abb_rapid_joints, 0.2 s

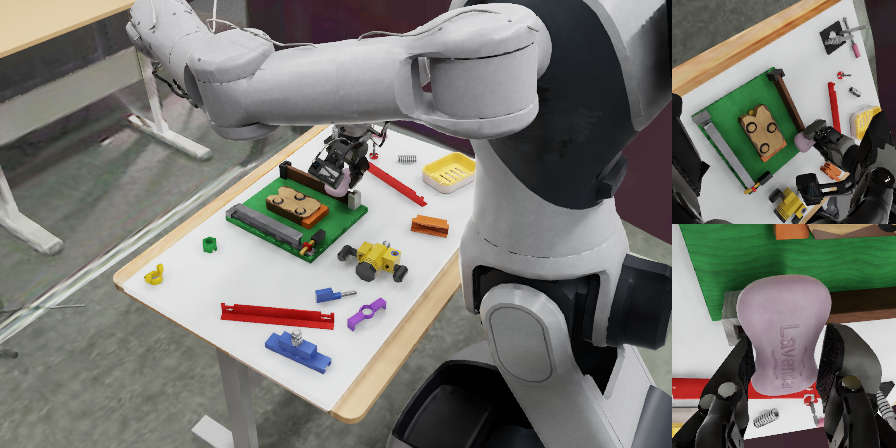R joints -30 -63 6 -86 -51 -23 73, 400 -99 71, 15 -1 -99, 99 -2 15, 45. L joints 3 -68 -8 -51 -21 -4 -52, 613 41 313, 27 -64 -72, -42 -75 51, 108. Camera -219 846 883, 43 -64 -64, -83 -56 0
T_ROB_R: MoveAbsJ [-30.3,-62.6,6.1,-86.2,-51.1,-23.0,72.6], vmax, fine, tool0;
T_ROB_R: g_MoveTo 45.1;
T_ROB_L: MoveAbsJ [3.4,-68.1,-7.9,-51.1,-20.6,-4.5,-52.1], vmax, fine, tool0;
T_ROB_L: g_MoveTo 108.1;

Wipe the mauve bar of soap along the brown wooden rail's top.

T_ROB_R: MoveAbsJ [-28.9,-62.5,2.9,-86.0,-51.0,-20.8,70.5], vmax, fine, tool0;
T_ROB_R: g_MoveTo 0.2;
T_ROB_L: g_MoveTo 109.2;
